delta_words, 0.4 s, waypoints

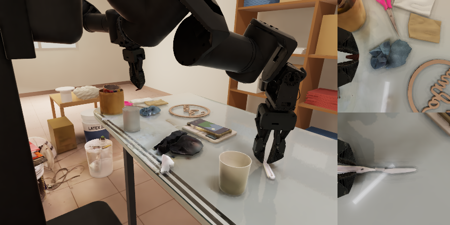R 272 326 542, 2 99 13, 99 0 -16, 13. L -130 204 947, 8 98 17, 68 7 -73, 11. Camera 340, 0 32 95, 100 -1 0

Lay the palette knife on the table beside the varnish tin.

R left 6 up 51 away 14 tipaway 0 close 13 L left 75 up 26 away 30 tipaway 11 cw 4 tipright 4 close 11
